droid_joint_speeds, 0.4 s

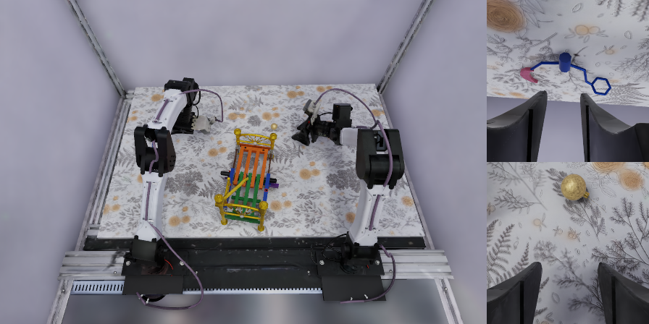R joints -1 123 72 10 -55 -35, 490 -183 44, 45 81 -37, 87 -49 -1, 49. L joints -10 146 136 -80 -17 82, 496 312 57, 6 29 -96, -100 3 -5, 30. Camera -180 10 949, 51 2 -86, 0 -100 -2

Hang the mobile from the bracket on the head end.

[0.07, 0.31, 0.62, -0.84, -0.24, -0.51, 0.41, 0.02, -0.02, -0.21, 0.25, -0.02, 0.05, 0.65]
